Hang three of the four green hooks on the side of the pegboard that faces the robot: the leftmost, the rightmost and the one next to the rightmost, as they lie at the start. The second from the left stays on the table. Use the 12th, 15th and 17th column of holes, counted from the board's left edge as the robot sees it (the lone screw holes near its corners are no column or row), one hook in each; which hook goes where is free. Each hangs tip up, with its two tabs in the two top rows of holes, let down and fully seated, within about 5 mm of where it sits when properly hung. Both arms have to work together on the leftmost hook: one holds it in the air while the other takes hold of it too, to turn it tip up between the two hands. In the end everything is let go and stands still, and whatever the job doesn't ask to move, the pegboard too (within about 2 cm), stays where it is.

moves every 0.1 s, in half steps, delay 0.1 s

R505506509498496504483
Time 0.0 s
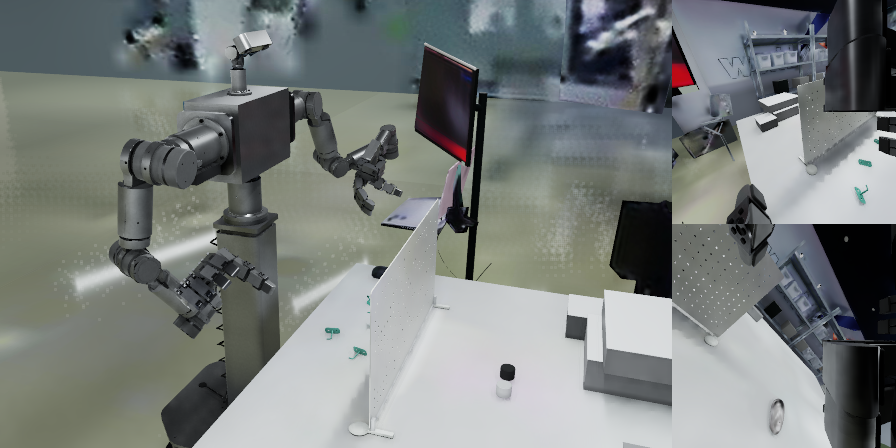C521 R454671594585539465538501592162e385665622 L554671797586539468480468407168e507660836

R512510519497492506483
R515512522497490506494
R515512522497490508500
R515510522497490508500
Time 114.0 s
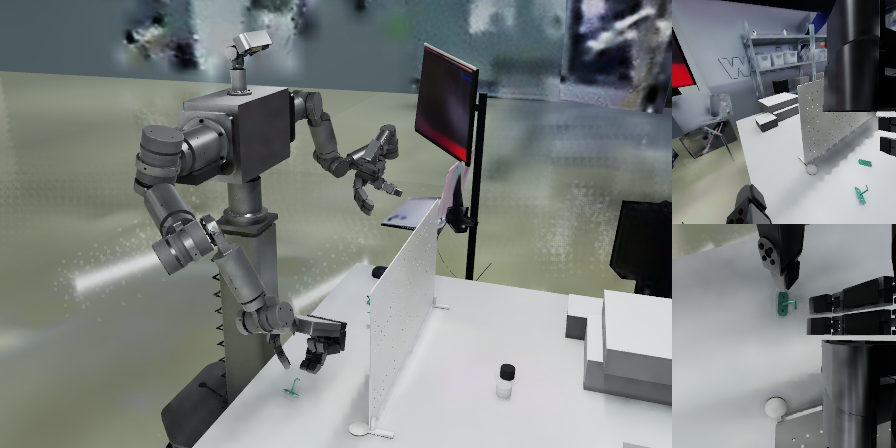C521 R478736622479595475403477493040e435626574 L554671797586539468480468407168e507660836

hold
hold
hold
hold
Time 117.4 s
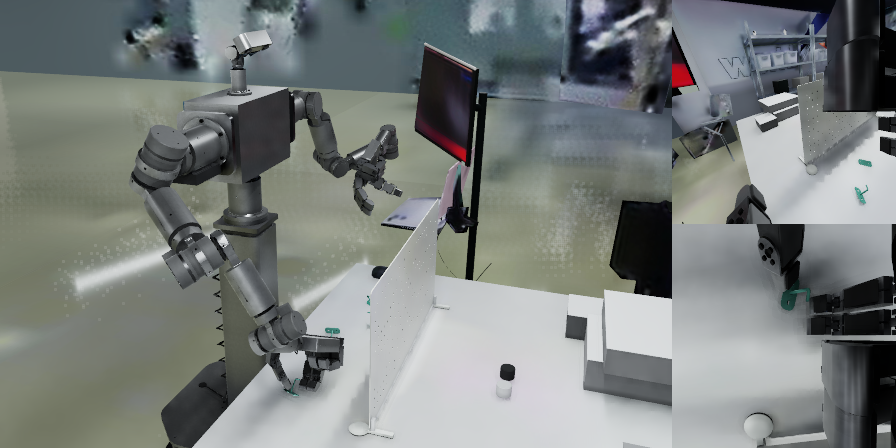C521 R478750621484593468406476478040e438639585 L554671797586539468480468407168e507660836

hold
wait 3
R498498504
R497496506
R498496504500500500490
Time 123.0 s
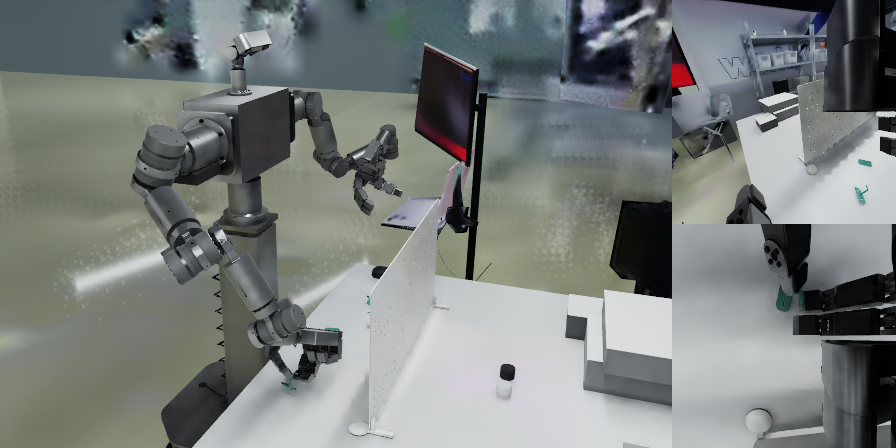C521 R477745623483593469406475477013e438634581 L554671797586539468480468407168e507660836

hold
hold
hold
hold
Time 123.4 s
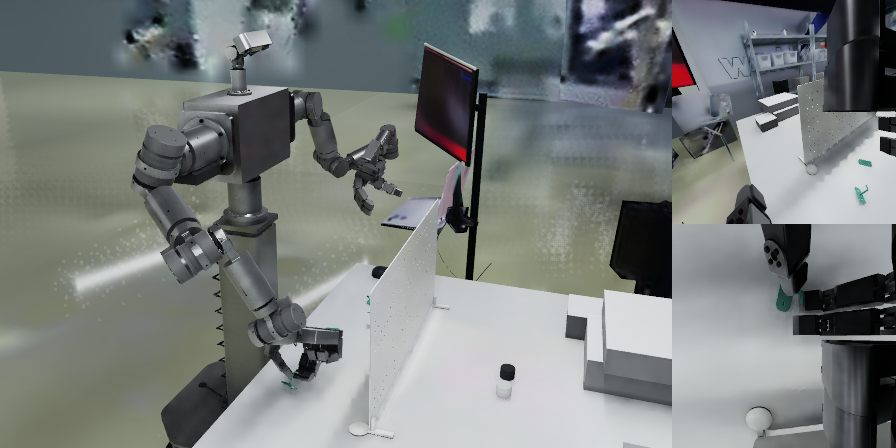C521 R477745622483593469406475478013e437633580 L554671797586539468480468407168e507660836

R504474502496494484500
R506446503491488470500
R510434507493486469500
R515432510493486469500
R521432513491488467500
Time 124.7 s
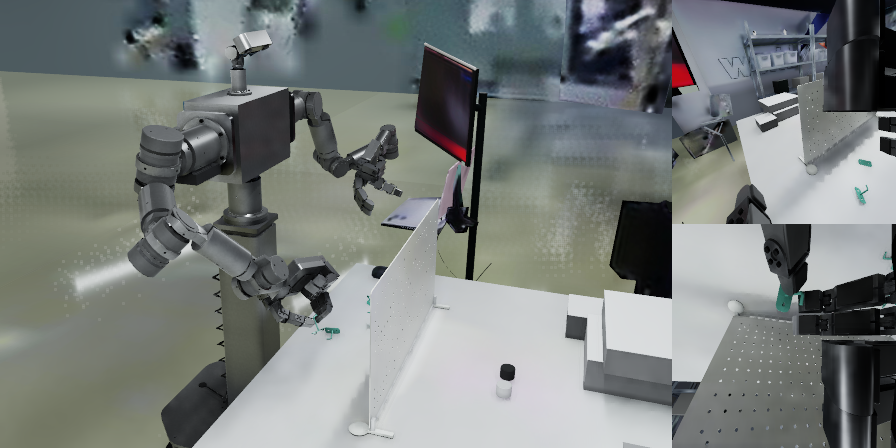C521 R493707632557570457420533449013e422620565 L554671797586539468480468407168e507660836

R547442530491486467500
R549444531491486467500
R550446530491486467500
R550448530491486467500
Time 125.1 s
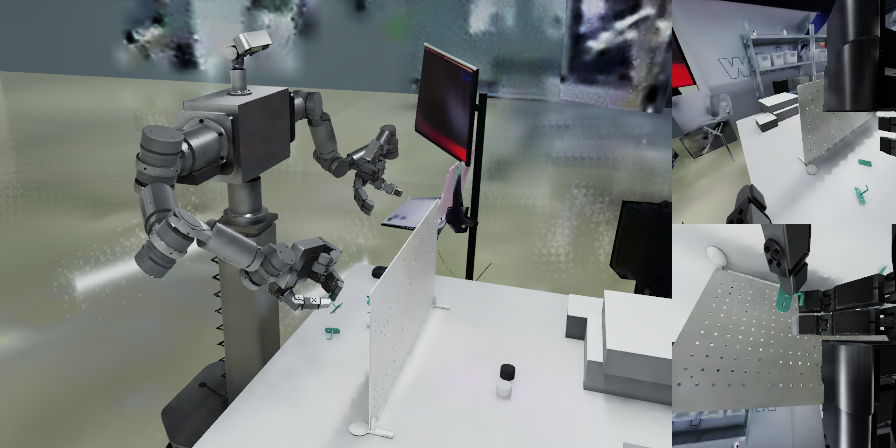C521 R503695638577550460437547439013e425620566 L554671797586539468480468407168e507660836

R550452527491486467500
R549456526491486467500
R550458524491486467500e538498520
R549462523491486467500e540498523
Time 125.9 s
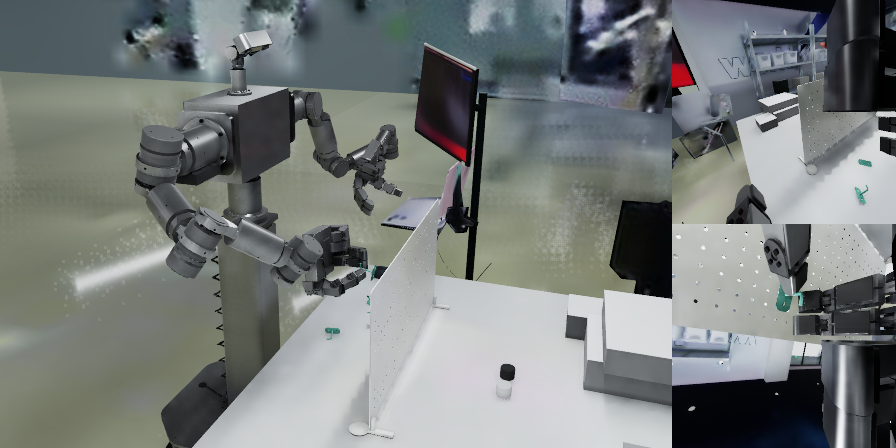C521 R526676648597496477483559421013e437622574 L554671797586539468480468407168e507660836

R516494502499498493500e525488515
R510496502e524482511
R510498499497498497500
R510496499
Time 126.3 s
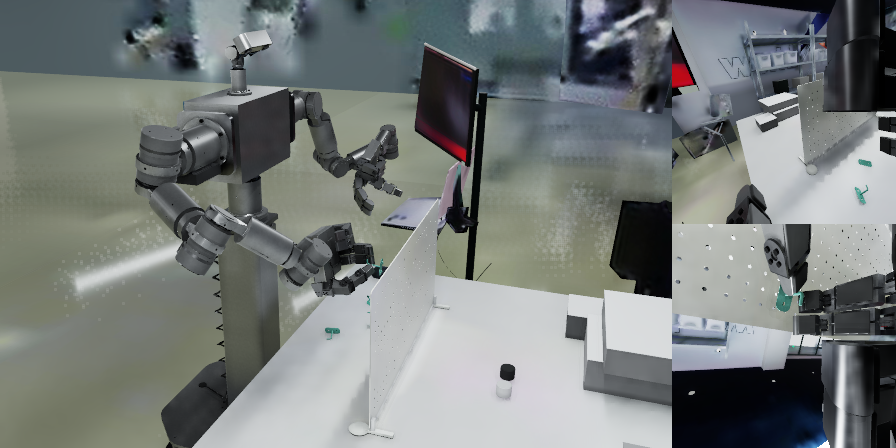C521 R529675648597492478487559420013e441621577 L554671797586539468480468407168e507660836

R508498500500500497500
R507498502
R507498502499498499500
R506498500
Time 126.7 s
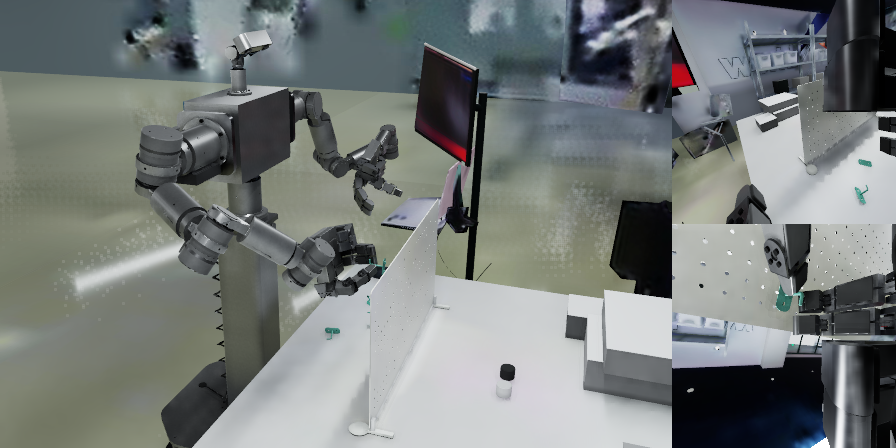C521 R530675648597490479488559420013e442622578 L554671797586539468480468407168e507660836

R506498500500500497500
R506498500
R506498500499500499500
R506498500
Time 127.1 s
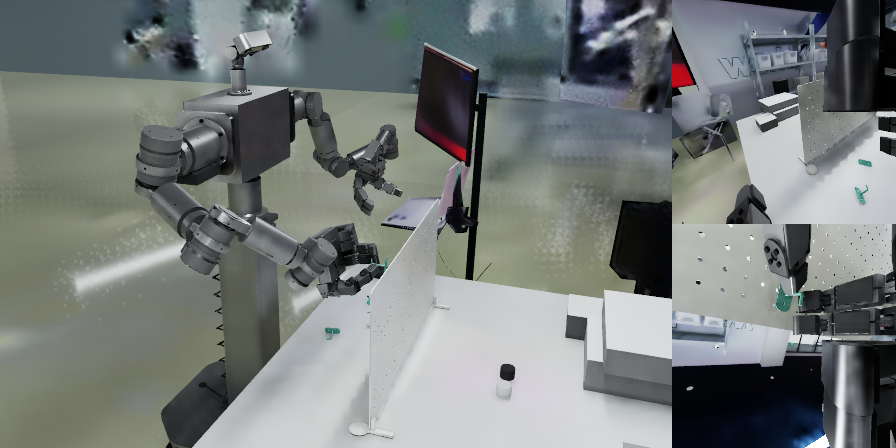C521 R531675648597489479489559420013e443622579 L554671797586539468480468407168e507660836

R503498500499498499500
R503498500
R506498500
R506498500500500497500
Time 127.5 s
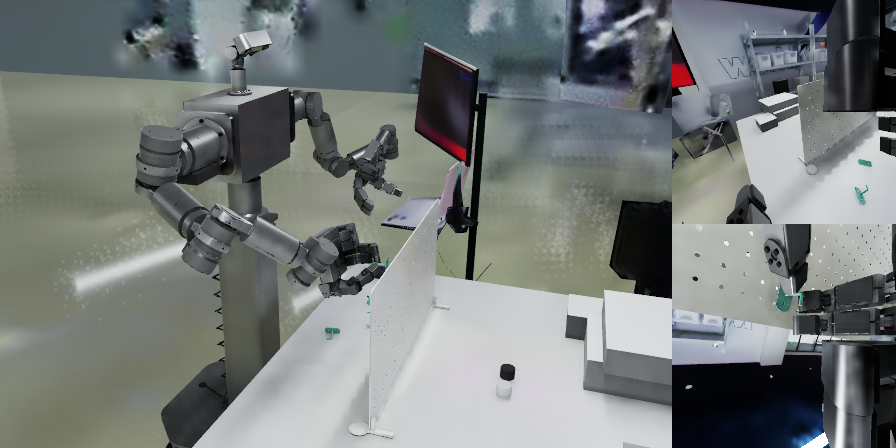C521 R532674648597488480490558419013e443622579 L554671797586539468480468407168e507660836

R504498499
R504498499
R504500502
hold
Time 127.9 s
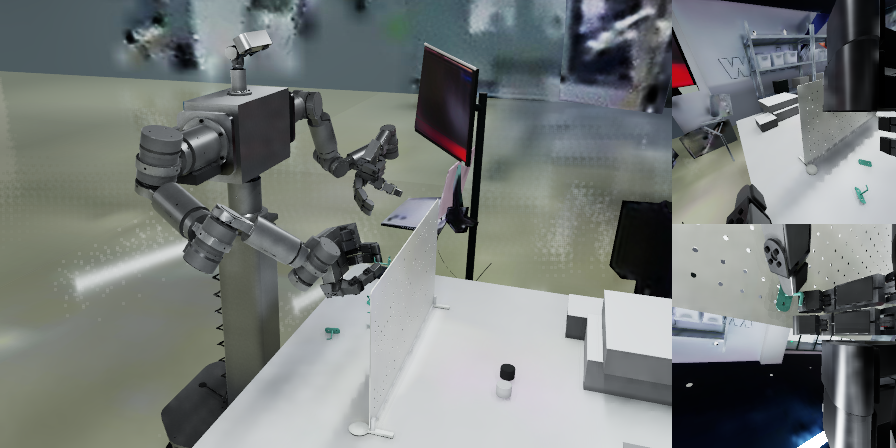C521 R533674648597487480491558419013e444622580 L554671797586539468480468407168e507660836

hold
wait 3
R503500497
R507502496
R509504497
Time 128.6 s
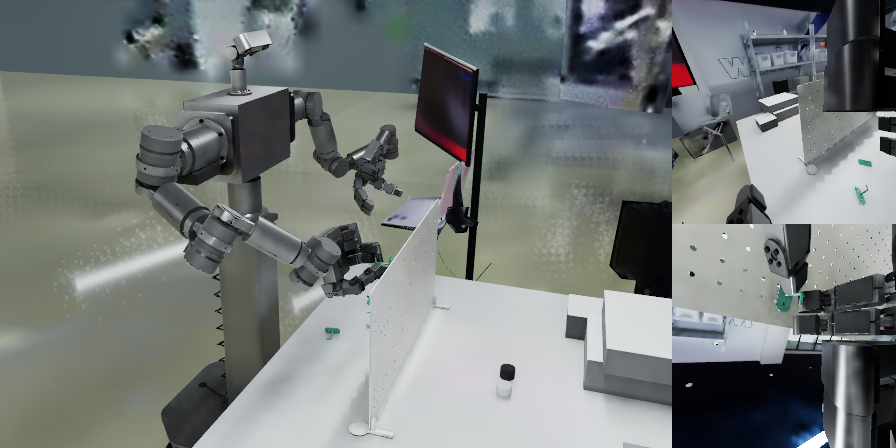C521 R534674648597486480491558419013e444622581 L554671797586539468480468407168e507660836

R507504499
R506502497
R506502497
R506502497
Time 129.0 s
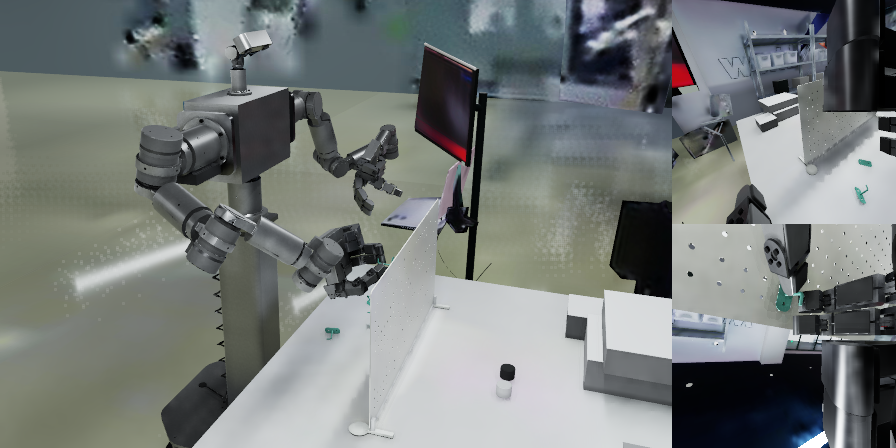C521 R535674647597486480491558419013e445622582 L554671797586539468480468407168e507660836

R506500497
R504500499
R504500499
R504500499
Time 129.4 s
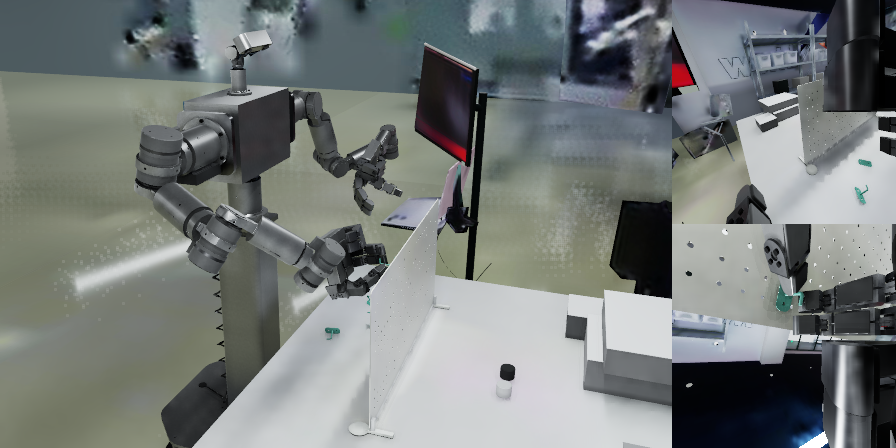C521 R536674647597486480491558419013e446623582 L554671797586539468480468407168e507660836

R504502499
R504502499
R503500497e510494507
R504500499e510494507
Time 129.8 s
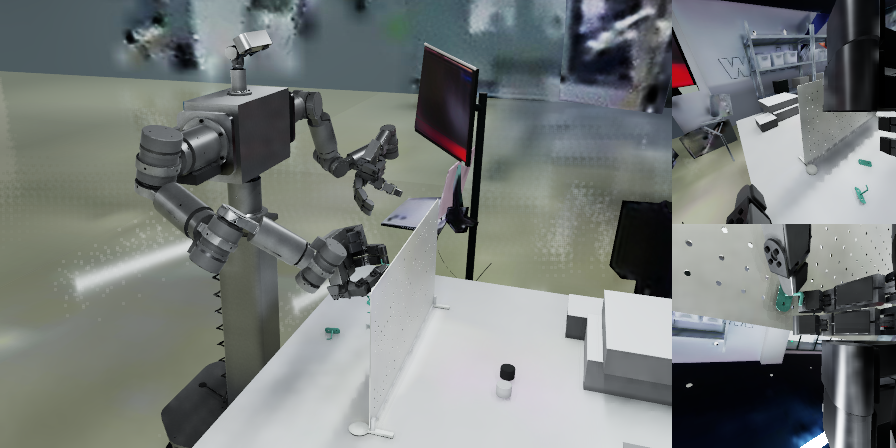C521 R537674647597487480491558419013e446623583 L554671797586539468480468407168e507660836

R504502499
R504500499
R504500499
hold
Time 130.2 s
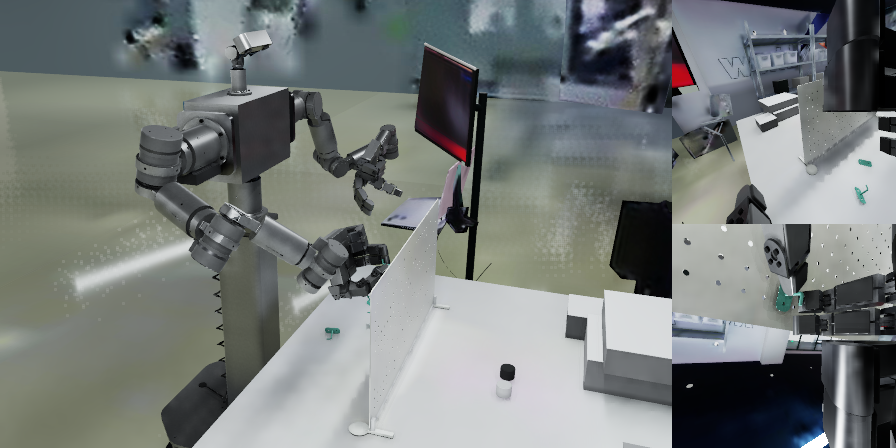C521 R538674646597486480491558419013e447622584 L554671797586539468480468407168e507660836

hold
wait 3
R501502499
R503502497
R504502499
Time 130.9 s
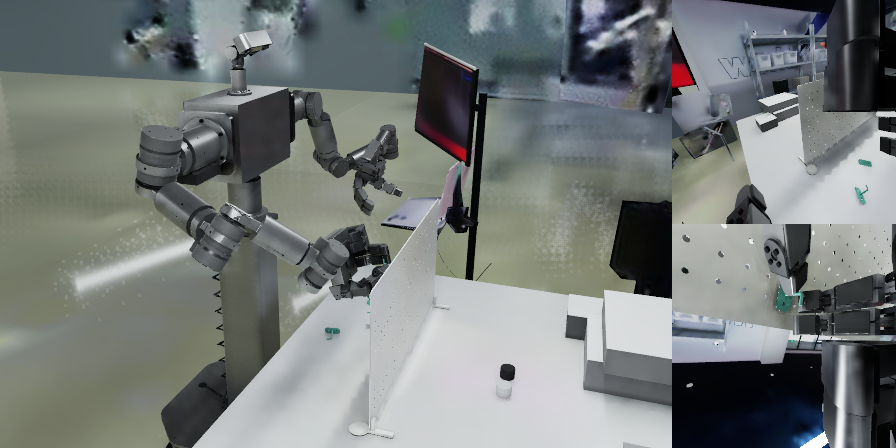C521 R539674646597486480492558419013e448622584 L554671797586539468480468407168e507660836

R504504499
R501504499
hold
hold
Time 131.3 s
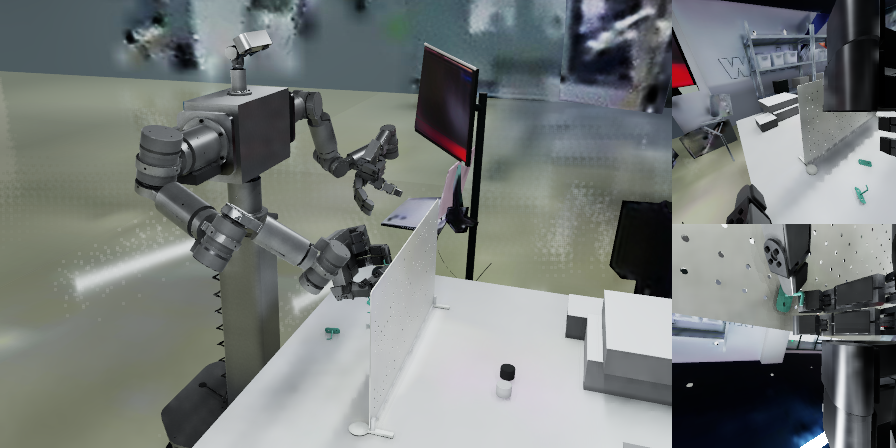C521 R539674646597486480492558419013e448623585 L554671797586539468480468407168e507660836

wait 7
R501502501
R501504501
hold
R503502500
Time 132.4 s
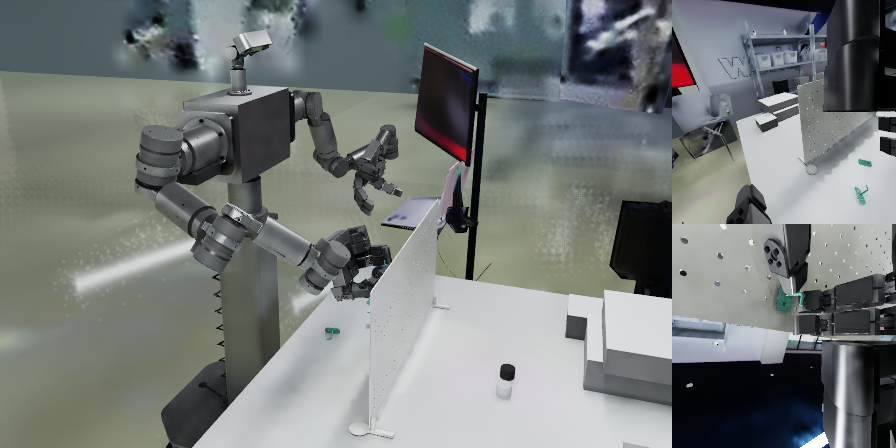C521 R539675646597486480492558419013e448623585 L554671797586539468480468407168e507660836

R504500499
R504500499
Re510494507
Re510494507
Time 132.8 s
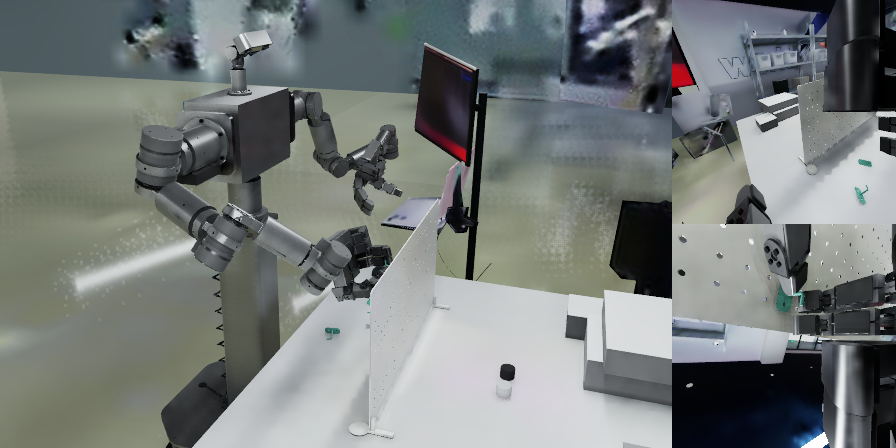C521 R540676646597487479491559420013e449623586 L554671797586539468480468407168e507660836

hold
hold
hold
hold
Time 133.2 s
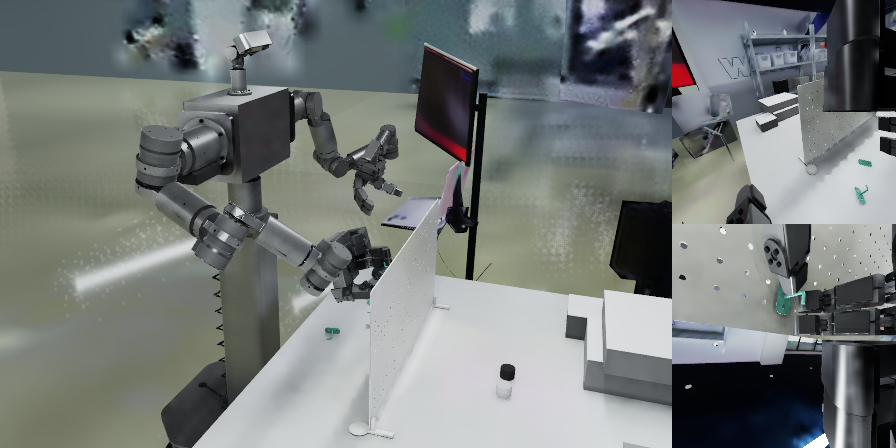C521 R540676646597487480491558419013e449623586 L554671797586539468480468407168e507660836

hold
hold
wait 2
R501496499
R501494499
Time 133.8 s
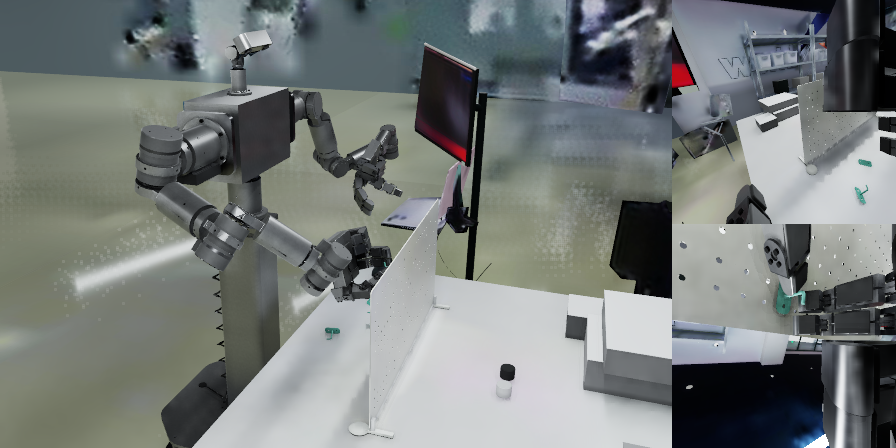C521 R540676646597487480491558419013e449623586 L554671797586539468480468407168e507660836

R501498499
R504498499
hold
hold
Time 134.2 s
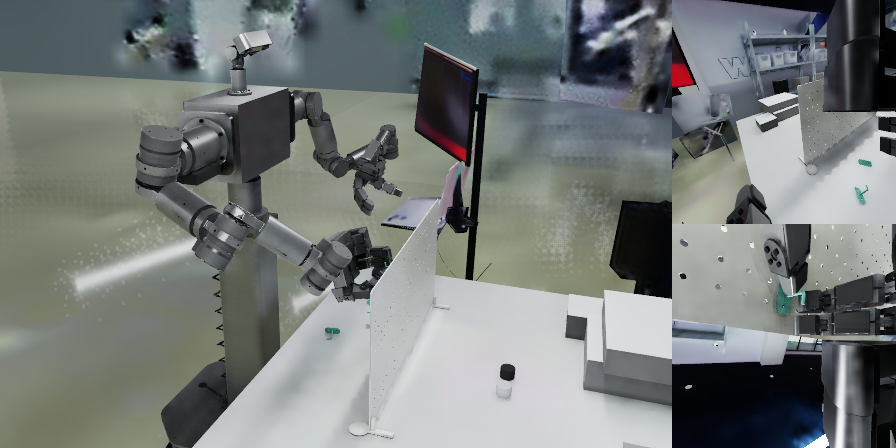C521 R540676646597487480491558419013e449623586 L554671797586539468480468407168e507660836

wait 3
R501498499
R504496499
R504498499
R504498499
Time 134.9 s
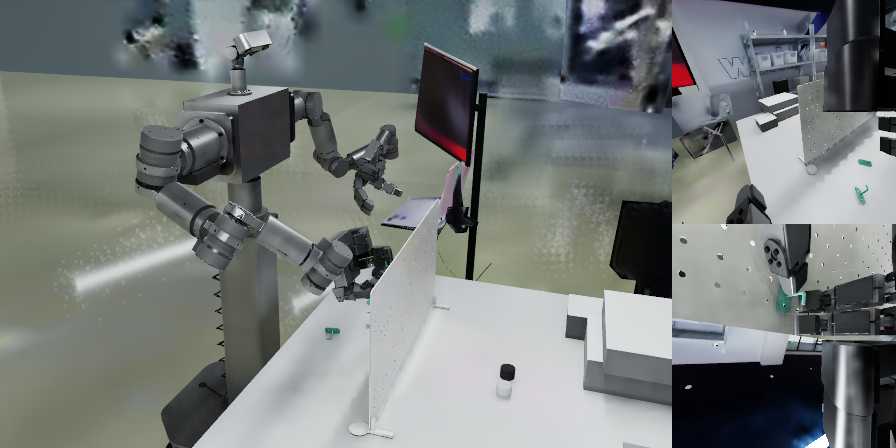C521 R541675645597487480491558419013e450623587 L554671797586539468480468407168e507660836

R506500497
R504500499
hold
hold
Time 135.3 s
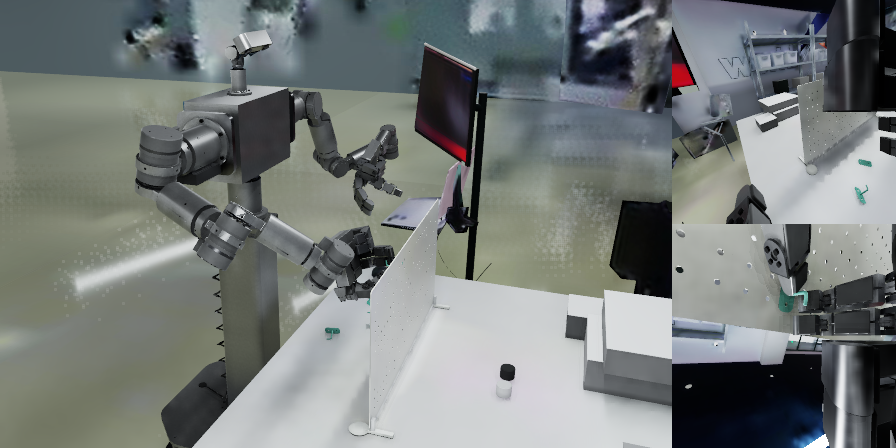C521 R542675645597487480491558419013e450623587 L554671797586539468480468407168e507660836

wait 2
R501502499
hold
R501504499
R503504500
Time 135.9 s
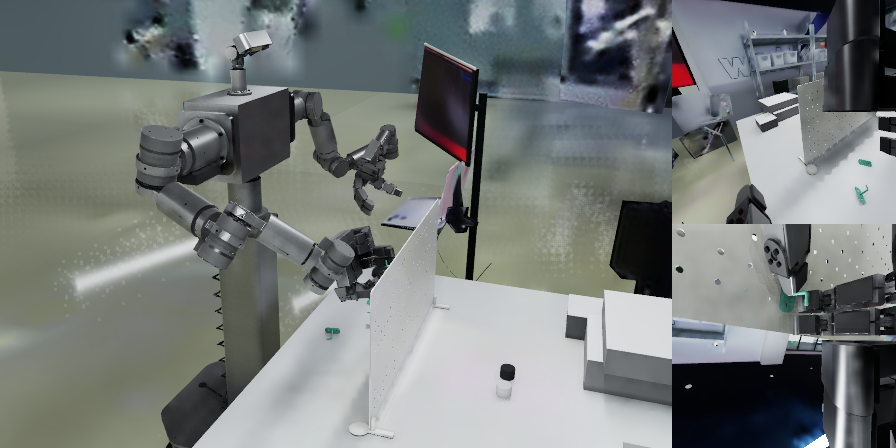C521 R542675645597486480491558419013e450623588 L554671797586539468480468407168e507660836

R503504500
R501504499
hold
Re508498509
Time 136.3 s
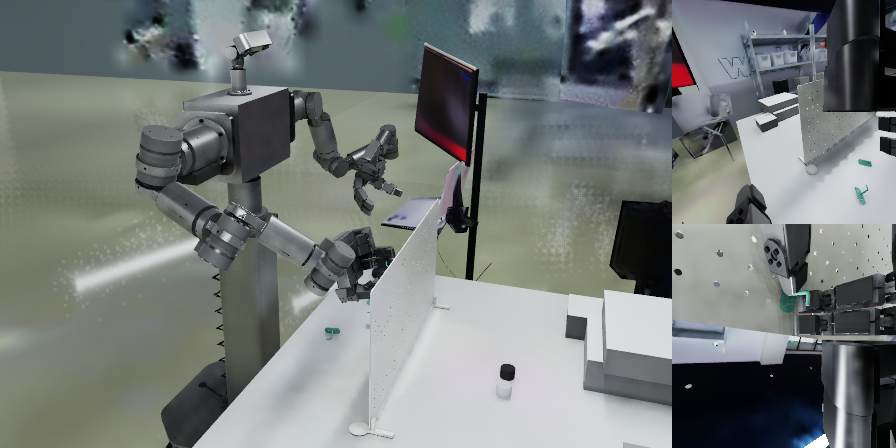C521 R542675645597486480491558419013e450623588 L554671797586539468480468407168e507660836

Re508496509
hold
hold
hold
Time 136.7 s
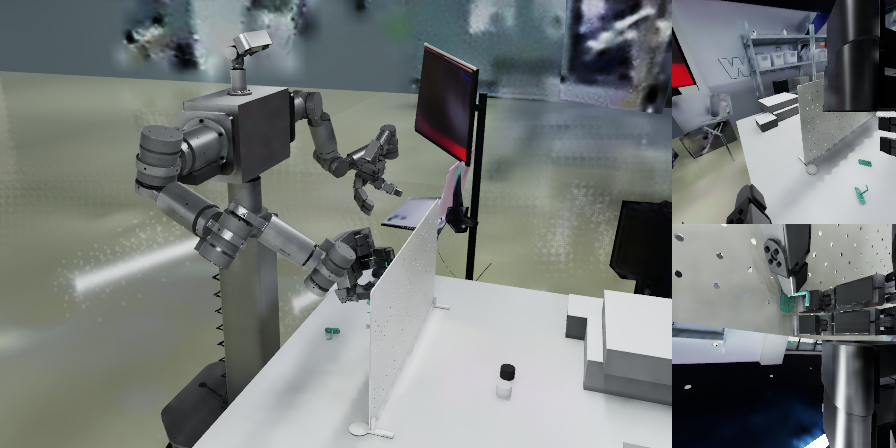C521 R542676645597486480491558419013e451623589 L554671797586539468480468407168e507660836

hold
hold
hold
hold
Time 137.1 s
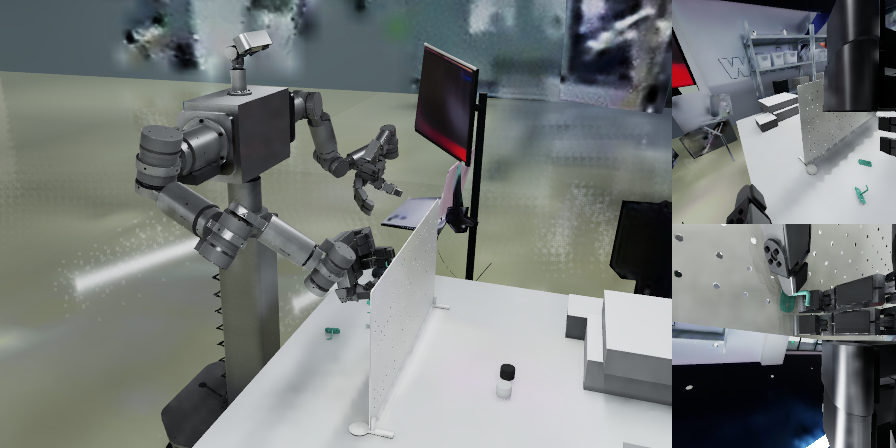C521 R542676645597487480491559419013e451623589 L554671797586539468480468407168e507660836

hold
R501502501
R503502500
R501504499
R500504500
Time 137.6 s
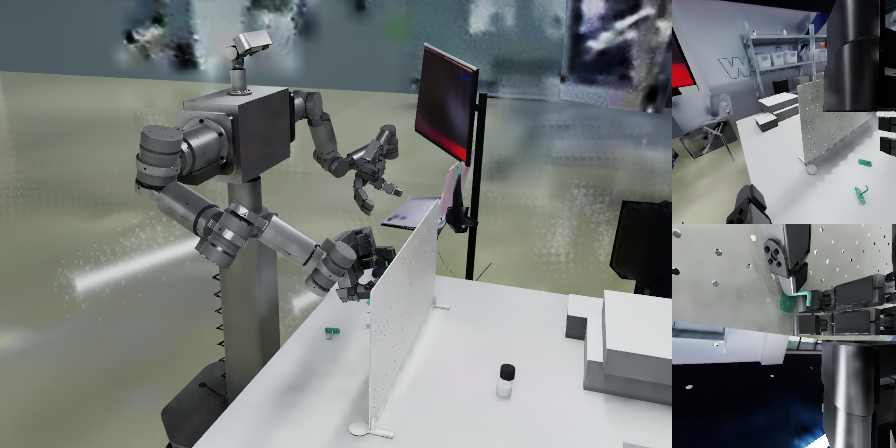C521 R543675645597486480491558419013e451623589 L554671797586539468480468407168e507660836

hold
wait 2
R497500500
R496500501
hold
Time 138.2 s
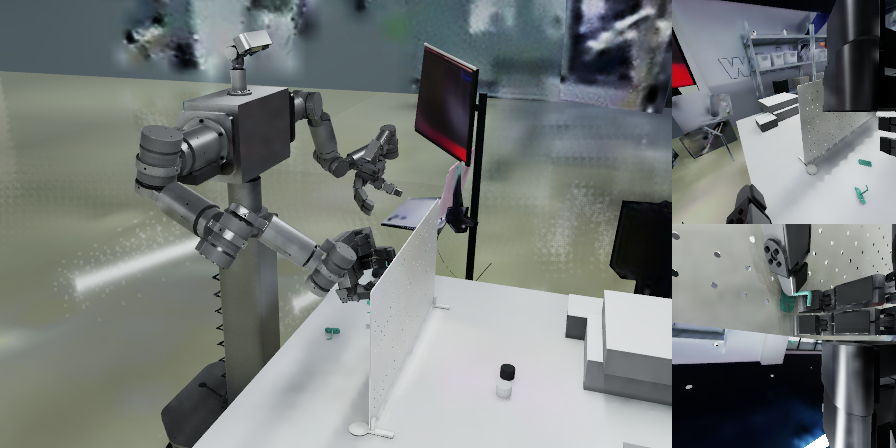C521 R542676645597486480492559419013e451624589 L554671797586539468480468407168e507660836

R496500501
R494500503
hold
hold
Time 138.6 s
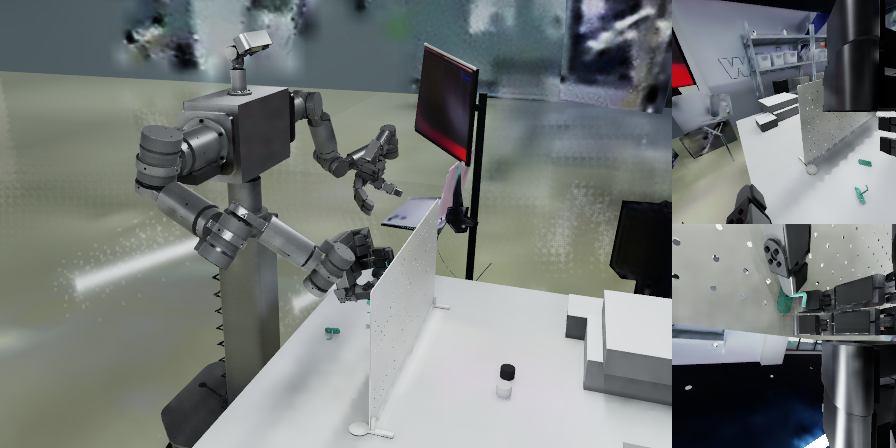C521 R541676646597487480491559419013e451623589 L554671797586539468480468407168e507660836

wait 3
R500500500499498499509
R500500500499498499509
hold
hold
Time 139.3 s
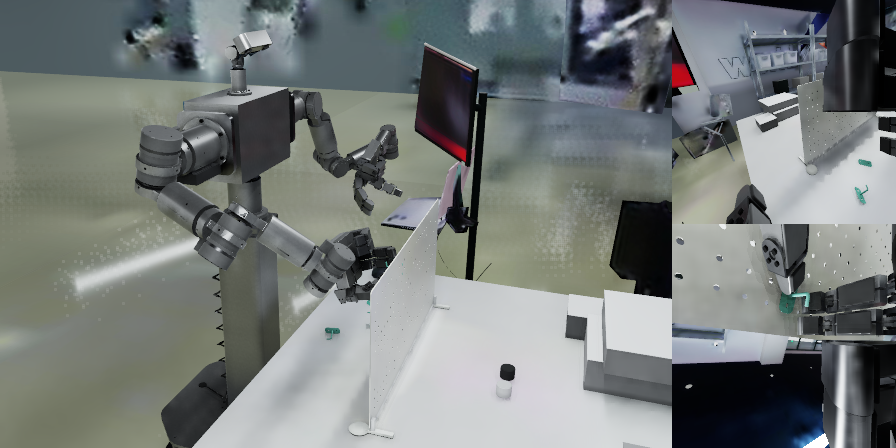C521 R542676645597486480492558419022e451623589 L554671797586539468480468407168e507660836

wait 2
R497502500500500500513
R497500500500500500513
R494500503
R487500507
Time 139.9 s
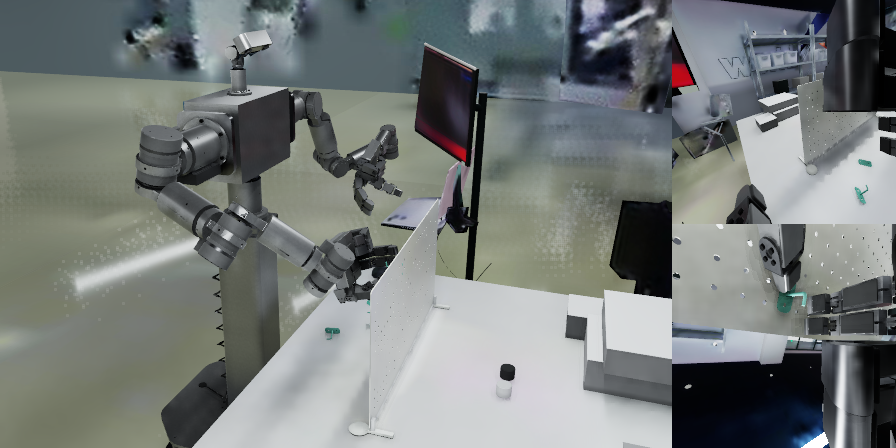C521 R541676646597486481492558419036e450623588 L554671797586539468480468407168e507660836

R477500508
R474500508
R473500509
R480500508
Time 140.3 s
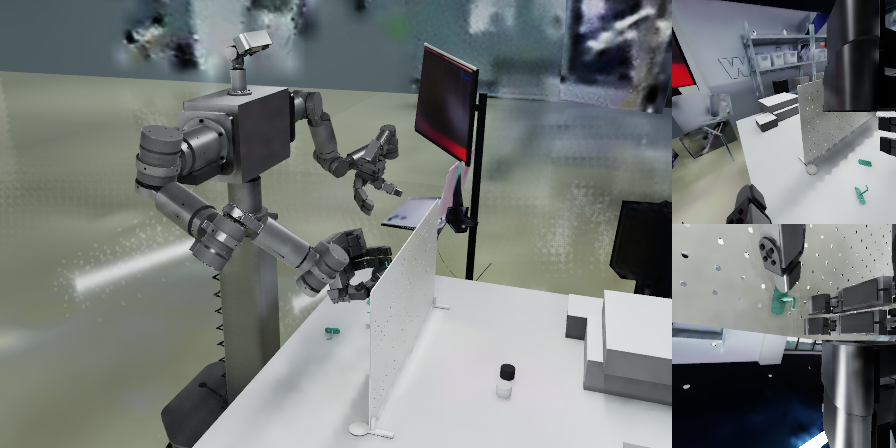C521 R536677648597487481492558419036e448623585 L554671797586539468480468407168e507660836

R481498506
R477498508
R473500509
R471500508
